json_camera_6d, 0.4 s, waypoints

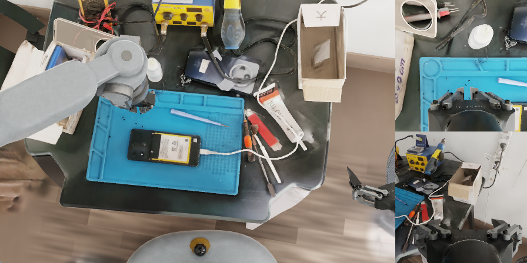R 351 56 993, -22 -61 76, 96 -29 5, 102. L -137 -50 1155, 0 21 98, 100 9 -3, 14. Camera 1152, 0 -21 -98
{"right": {"position": [0.351, 0.056, 0.993], "rotation": [-0.189, -0.736, -0.651, 0.957, -0.286, 0.046], "gripper": 0.102}, "left": {"position": [-0.137, -0.050, 1.155], "rotation": [0.096, -0.973, 0.211, 0.995, 0.093, -0.025], "gripper": 0.014}}

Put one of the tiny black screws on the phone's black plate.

{"right": {"position": [0.351, 0.056, 0.993], "rotation": [-0.189, -0.736, -0.651, 0.957, -0.286, 0.046], "gripper": 0.102}, "left": {"position": [-0.138, -0.044, 1.176], "rotation": [0.095, -0.973, 0.211, 0.995, 0.092, -0.024], "gripper": 0.013}}
